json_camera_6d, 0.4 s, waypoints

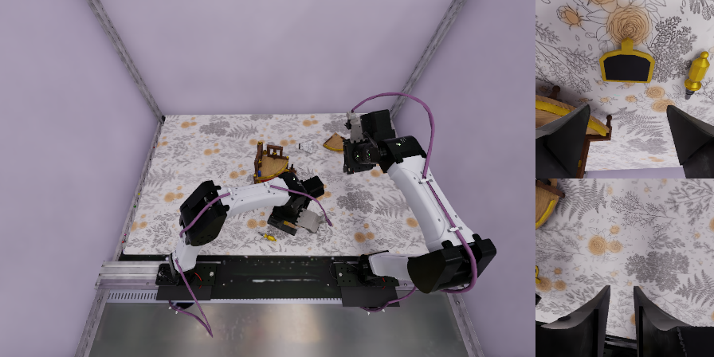R 266 -40 755, -10 -6 99, 98 -17 9, 24. L 42 130 845, 3 47 88, -45 80 -41, 80. Camera 858, -2 -51 -86
{"right": {"position": [0.266, -0.040, 0.755], "rotation": [-0.168, -0.983, -0.072, 0.981, -0.174, 0.085], "gripper": 0.024}, "left": {"position": [0.042, 0.130, 0.845], "rotation": [0.894, 0.383, -0.232, -0.447, 0.795, -0.409], "gripper": 0.080}}

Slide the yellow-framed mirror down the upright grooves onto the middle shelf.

{"right": {"position": [0.266, -0.040, 0.755], "rotation": [-0.168, -0.983, -0.072, 0.981, -0.174, 0.085], "gripper": 0.025}, "left": {"position": [0.041, 0.135, 0.859], "rotation": [0.891, 0.402, -0.213, -0.455, 0.771, -0.446], "gripper": 0.080}}
